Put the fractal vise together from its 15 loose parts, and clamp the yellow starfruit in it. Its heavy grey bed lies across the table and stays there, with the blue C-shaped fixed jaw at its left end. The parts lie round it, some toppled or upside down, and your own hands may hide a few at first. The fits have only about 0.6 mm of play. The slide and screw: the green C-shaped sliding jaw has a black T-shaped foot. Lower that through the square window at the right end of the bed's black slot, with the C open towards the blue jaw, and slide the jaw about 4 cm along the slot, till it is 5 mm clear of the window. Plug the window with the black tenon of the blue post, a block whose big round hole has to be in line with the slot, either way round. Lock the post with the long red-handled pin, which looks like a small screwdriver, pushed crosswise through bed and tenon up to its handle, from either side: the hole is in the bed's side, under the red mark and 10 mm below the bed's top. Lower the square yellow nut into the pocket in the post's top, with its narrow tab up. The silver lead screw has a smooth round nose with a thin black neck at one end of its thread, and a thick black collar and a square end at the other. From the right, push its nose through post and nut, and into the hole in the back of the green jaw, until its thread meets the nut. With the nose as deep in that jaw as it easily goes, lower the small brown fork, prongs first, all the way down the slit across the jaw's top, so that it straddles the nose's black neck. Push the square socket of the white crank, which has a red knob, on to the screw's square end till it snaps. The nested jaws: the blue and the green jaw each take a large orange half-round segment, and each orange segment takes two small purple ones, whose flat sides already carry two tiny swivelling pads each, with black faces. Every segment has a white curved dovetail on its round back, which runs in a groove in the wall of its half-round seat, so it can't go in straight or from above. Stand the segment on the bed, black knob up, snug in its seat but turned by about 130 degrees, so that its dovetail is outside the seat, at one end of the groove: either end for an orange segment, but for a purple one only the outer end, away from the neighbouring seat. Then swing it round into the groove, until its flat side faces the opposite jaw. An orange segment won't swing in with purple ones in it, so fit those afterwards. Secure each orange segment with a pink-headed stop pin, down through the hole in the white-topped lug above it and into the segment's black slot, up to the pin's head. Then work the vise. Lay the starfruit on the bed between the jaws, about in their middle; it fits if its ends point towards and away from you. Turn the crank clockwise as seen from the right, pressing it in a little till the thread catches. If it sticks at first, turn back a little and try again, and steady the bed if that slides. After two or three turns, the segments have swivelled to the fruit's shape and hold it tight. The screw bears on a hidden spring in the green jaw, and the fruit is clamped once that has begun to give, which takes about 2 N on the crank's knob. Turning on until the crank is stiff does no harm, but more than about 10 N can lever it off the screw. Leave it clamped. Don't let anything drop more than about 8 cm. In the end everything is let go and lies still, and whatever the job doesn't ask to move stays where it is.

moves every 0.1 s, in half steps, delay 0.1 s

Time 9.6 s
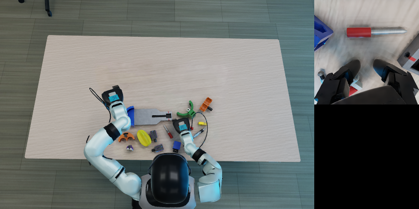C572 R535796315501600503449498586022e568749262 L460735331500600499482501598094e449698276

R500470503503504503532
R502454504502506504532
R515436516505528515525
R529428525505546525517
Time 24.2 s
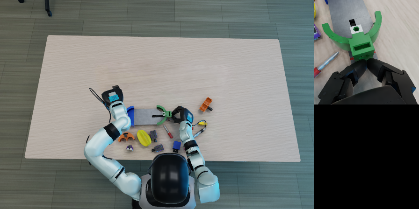C572 R528790333432570519526500597000e551748268 L460735331500600499482501598094e449698276

R489502498
R486502498
R489502498
R489502498
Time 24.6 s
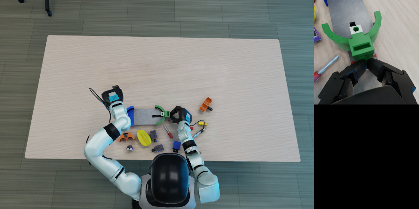C572 R526790333431570519526500597000e550748268 L460735331500600499482501598094e449698276

R487502497
R489502498
R487502497
R486502498
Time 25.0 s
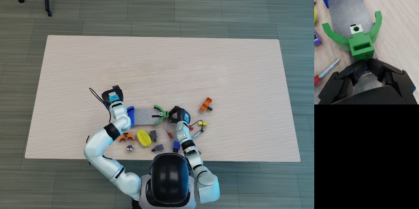C572 R524790333431570519526500596000e549748268 L460735331500600499482501598094e449698276

R489502498
R489502498
R485500495
R487500497
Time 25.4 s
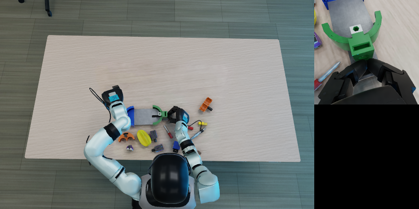C572 R522790333431570519526500596000e548747269 L460735331500600499482501598094e449698276

R489502498
R486500498
R489500498
R489500498
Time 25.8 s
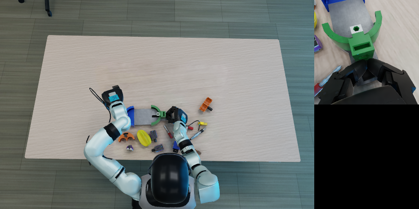C572 R520790333431570519526500596000e546747269 L460735331500600499482501598094e449698276

R491502498
R491502498
R494502498
R496500499
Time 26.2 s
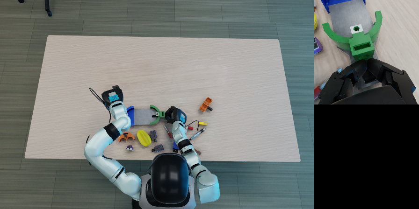C572 R519790333432570519526500596000e546747269 L460735331500600499482501598094e449698276

hold
hold
hold
hold
hold
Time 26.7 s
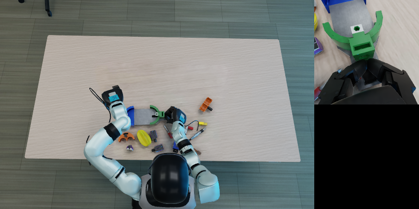C572 R518790333432571519526500597000e545747269 L460735331500600499482501598094e449698276

hold
R506498500
R511494499499500502500
R514478493500494503540
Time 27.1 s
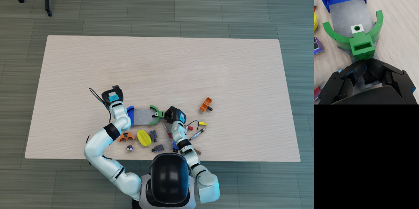C572 R518790332431571518525500597000e547747268 L460735331500600499482501598094e449698276

R518464489500486500540
R518442476504470498540
R516426463504458498538
R516432442505436497530
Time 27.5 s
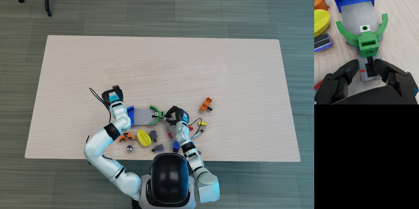C572 R522784329430571509514501599030e552750265 L460735331500600499482501598094e449698276

R516446427504420498522
R518472412504406498515
R517484404503400503510
R521496402503396503508
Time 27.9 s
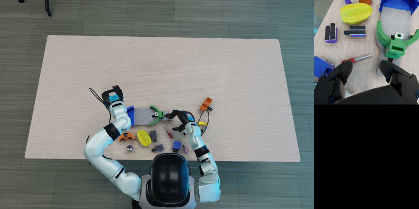C572 R527777315440575474459499591049e568749262 L460735331500600499482501598094e449698276

R527502402503396503507
R531512406502402501506
R530518410503406503506
R525532429502428504505
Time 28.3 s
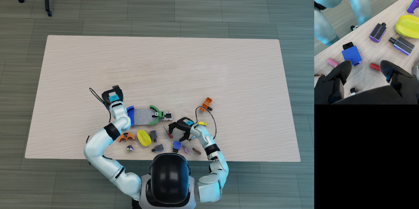C572 R530779300464577447417500555050e575745263 L460735331500600499482501598094e449698276

R521544445500448503505
R516540466499474502505
R511530481499490502505
R507512495500502503505
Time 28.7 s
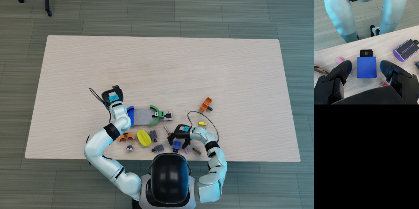C572 R533786290484577438403500526050e573744267 L460735331500600499482501598094e449698276

R505502504500506503505
R503496505500506506505
R503496505499506504505
R503496505499506504505
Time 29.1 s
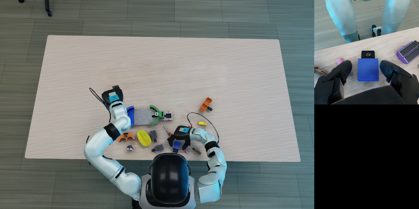C572 R533788289484577438403500524050e573744267 L460735331500600499482501598094e449698276

R503496508500506503505
R502494507500506503505
R500496506500504503505
R500496503500504503505
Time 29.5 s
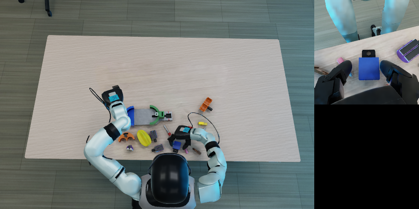C572 R533787290483577438404499526050e573743267 L460735331500600499482501598094e449698276

R500498500500502503505
R499498502500500503505e515480516
R499500502500500500505e522458535
R501504496497500497505
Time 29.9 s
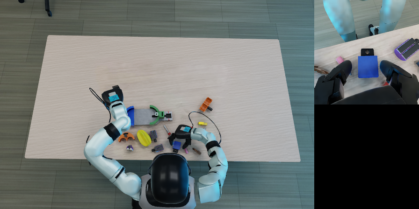C572 R533786291481577440404498527050e574742268 L460735331500600499482501598094e449698276

R497508485494500500505
R500500500499502502505
R507494517504504501505
R507494517506506500505
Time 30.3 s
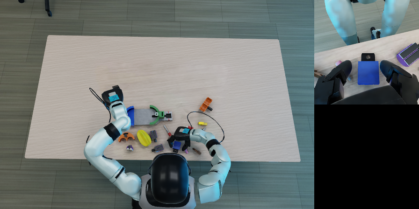C572 R533788289483576437403499525050e575740270 L460735331500600499482501598094e449698276

R502496510503504500505
R499496507502502501505
R499498504502500501505
R500498503500500500505
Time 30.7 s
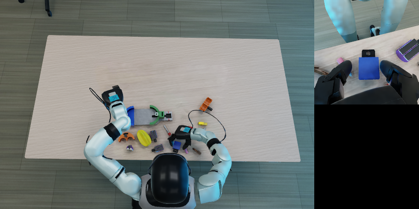C572 R533787290482577438404499527050e576738271 L460735331500600499482501598094e449698276

R500500500500500500505
R500500500500500500505
R500500500500500500505
R500500500500500500505
R500506500500500500505
R498512499500502500505
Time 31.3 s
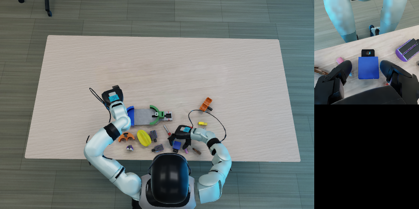C572 R533787290481576438404498527050e575739271 L460735331500600499482501598094e449698276

R498524496501502498505
R498532493501500498505
R501532490500500497505
R505528491500500497505
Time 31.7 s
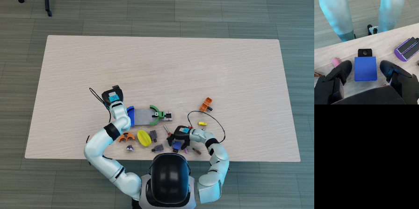C572 R532790290480576439404497528050e573740272 L460735331500600499482501598094e449698276

R507516495500500497505
R505510494500498497505
R504504498500498497460
R503504497500498497460
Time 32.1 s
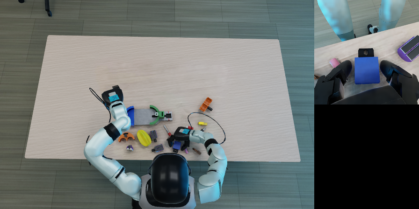C572 R532793289479576439404497529047e572741272 L460735331500600499482501598094e449698276

R503504497500498497460
R503504497500498497466
R503504497500498497466
R503502497500498497466
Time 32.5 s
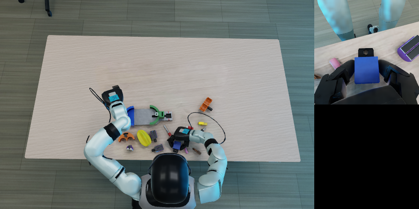C572 R532793289480576439404497529036e572741272 L460735331500600499482501598094e449698276

hold
hold
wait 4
R500498500
R499492502
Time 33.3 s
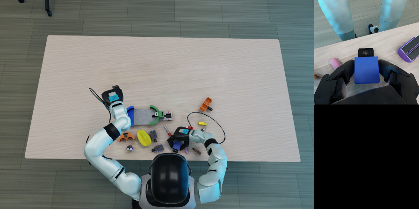C572 R532793289481577439404498528036e572740272 L460735331500600499482501598094e449698276

R499482504503500500490
R498472509507502501490
R494458522521500503490
R487448536536496504490
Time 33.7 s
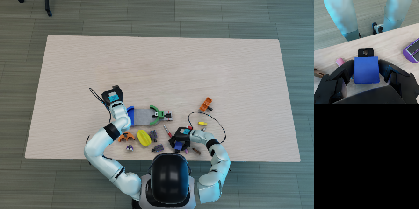C572 R534791289485579440404502527036e576739270 L460735331500600499482501598094e449698276

R492450552555494500490
R492456559568492498490
R495462567578490496490
R495466570580488496490
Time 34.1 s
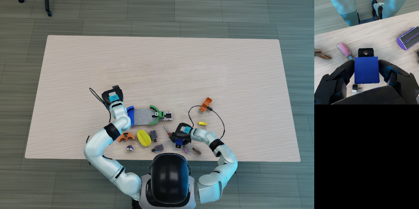C572 R535784297491595471402497521036e582735269 L460735331500600499482501598094e449698276

R498470572582488494490
R501472572582490494490
R503474574583490495490
R503474574583488495490
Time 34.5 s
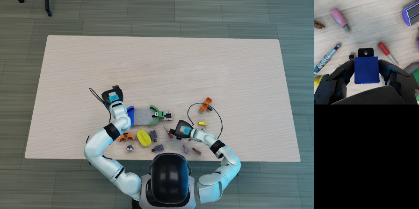C572 R536782306497599510401495513036e584734267 L460735331500600499482501598094e449698276

R504480575585488494490
R504488572583488492490
R505508565576488492490
R510522562572490491490
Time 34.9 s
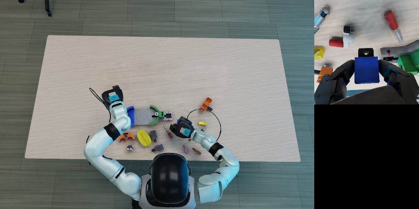C572 R537782319499581558400496503036e581738266 L460735331500600499482501598094e449698276

R512532545552494492490
R512536532536496494490
R510526516518498497490
R506516511510498498490
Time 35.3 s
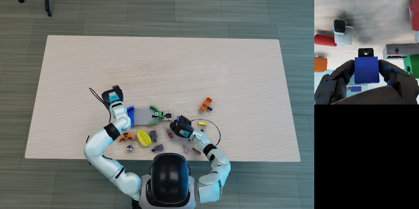C572 R538788324499566575400499500036e575743266 L460735331500600499482501598094e449698276

R503504508e491496513
R495504506e490496515
R496502505
R499502504
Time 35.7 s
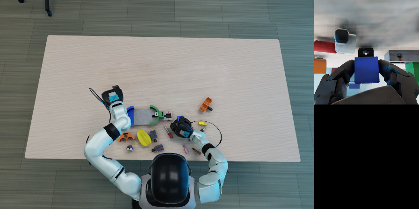C572 R538791324499564577400501498036e573743268 L460735331500600499482501598094e449698276

R496500505
R497502503
hold
hold
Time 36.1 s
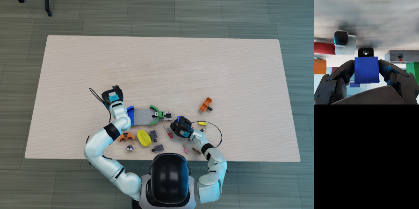C572 R538791325499563578400500498036e572743268 L460735331500600499482501598094e449698276

hold
hold
hold
R497500500499500502523
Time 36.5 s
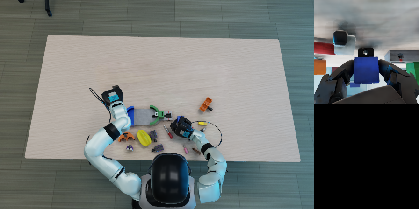C572 R538791325499563578400500498036e571744268 L460735331500600499482501598094e449698276

R498500499499500502523
R498500499499500502521
R499496502502500501514
R499496504502500501510
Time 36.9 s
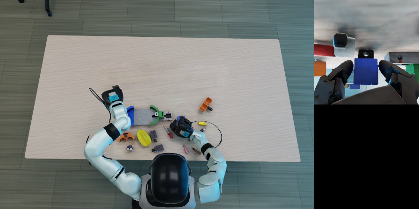C572 R538792324499564576400500498047e571744268 L460735331500600499482501598094e449698276

R499496502502500501508
R500496503502500501507
R500496503503500500506
R502498501502500501506
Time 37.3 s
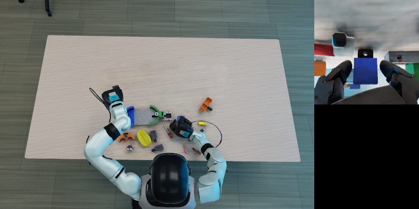C572 R538791324499564577400499499050e571744268 L460735331500600499482501598094e449698276

R502498501500500500505
R500500500500500500505
R501496498500500500505
R498490496500500500505
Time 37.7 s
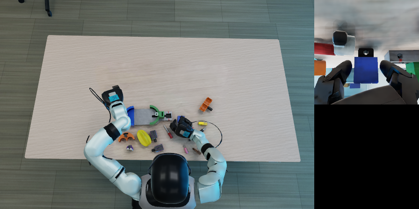C572 R538791325498564577400499498050e572743268 L460735331500600499482501598094e449698276

R496478489500500500505
R495470485500500500505
R490472484500496500505
R488480487499496502505
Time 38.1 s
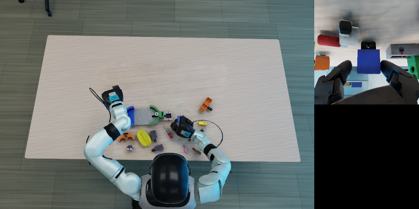C572 R539786324499563577400499500050e576741267 L460735331500600499482501598094e449698276

R492492491497498500505
R495498493498498499505
R498502496500498500505
R500502497501498498505
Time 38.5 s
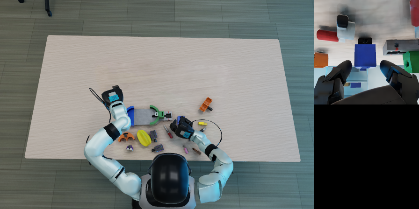C572 R538785323499564577400499499050e578741267 L460735331500600499482501598094e449698276

R500502497501500498505
R500502497501500498505
R500502497500500500505
R498500499500498500505
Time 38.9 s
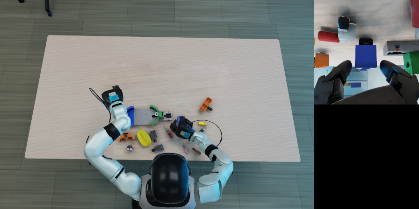C572 R538785322499564577400499499050e578741266 L460735331500600499482501598094e449698276

R498498499500498500505
R499490502497502503509
R500482503496504505509
R503462505484520515508
R503446505474532527507
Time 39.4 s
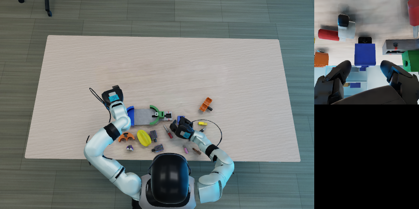C572 R538784322499565576400498500053e579740266 L460735331500600499482501598094e449698276

R499444504459548544506
R499452504449556553506
R501464508445564558506
R503476508442564558505
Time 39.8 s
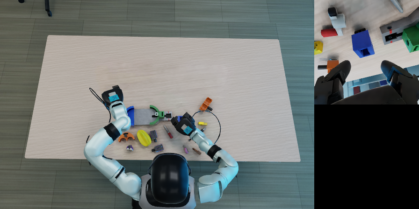C572 R539775323501584555410477537054e582739264 L460735331500600499482501598094e449698276

R505484510443566559505
R505488510443566559505
R506492511445566558505
R508496509443566557505
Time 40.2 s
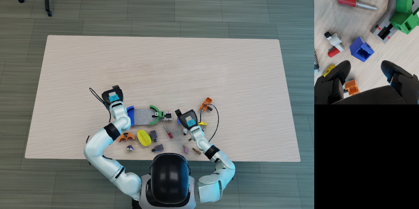C572 R539773325488595529437470572054e580742263 L460735331500600499482501598094e449698276

R508506507443566557505
R512510508443566557505
R506524505450556549505
R508534507458548540505
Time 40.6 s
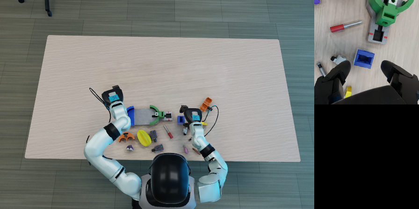C572 R540775326459591504485489598054e573746264 L460735331500600499482501598094e449698276

R503532505475530523505
R499526502487516512505
R500512503496506505505
R497502503500500503505
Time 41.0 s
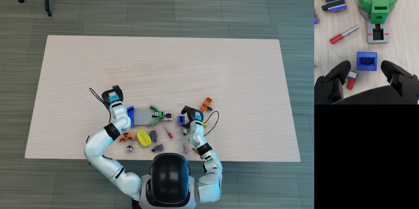C572 R540780326451587500499500600054e569747264 L460735331500600499482501598094e449698276

R496498502502498501505
R496498502502498501505
R496498502502500501505
R496498502500498500505
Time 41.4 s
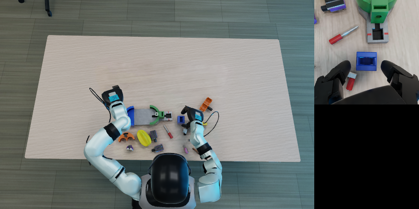C572 R540781326450587500500500600054e569747264 L460735331500600499482501598094e449698276

R497498500500498500505
R497498500500498500505
R498500499500500500505
R498500499500500500505
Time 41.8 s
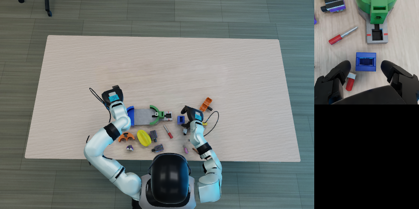C572 R540780326450586500499500600054e569747265 L460735331500600499482501598094e449698276

R497504500500500500505
R496510499500500500505
R493522499500502500505
R492530501500502500505
R494530500500502500505
R496524499500502500505
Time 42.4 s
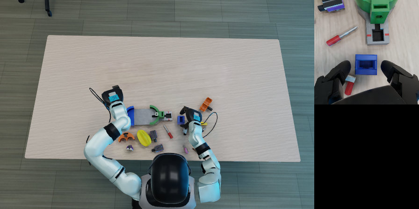C572 R539784326450586500500500600054e567748265 L460735331500600499482501598094e449698276

R497512500500500500505
R497506500500500500505
R499502502500500500460
R499500502500500500460
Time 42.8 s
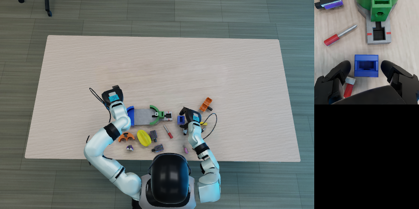C572 R539786326450587500500500600048e566748265 L460735331500600499482501598094e449698276

R499500502500500500460
R497500500500500500464
R497500500500500500464
R499500502500500500464
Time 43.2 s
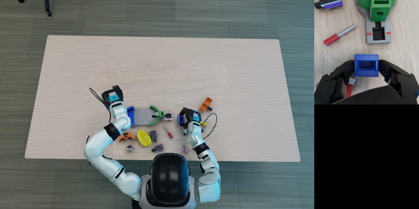C572 R539786326450587500500500600039e566748265 L460735331500600499482501598094e449698276

hold
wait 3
R500496500
R502492501
R499482502
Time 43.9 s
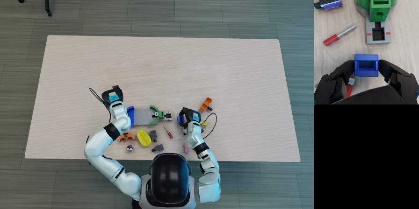C572 R539786327450587500501500600039e566748265 L460735331500600499482501598094e449698276

R497472503
R488458508
R481450513501496498490
R466448518503494497490
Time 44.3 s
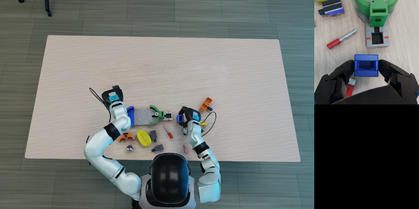C572 R536780328449586499500501600039e565747267 L460735331500600499482501598094e449698276

R452450522503490497490
R445474524503490497490
R447500525501492496490
R459524517498494496490
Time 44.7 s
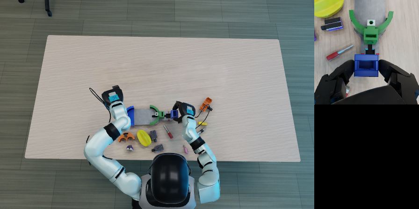C572 R527774331449586498494499600039e562745272 L460735331500600499482501598094e449698276

R470530514
R483526507
R489516504
R497504503
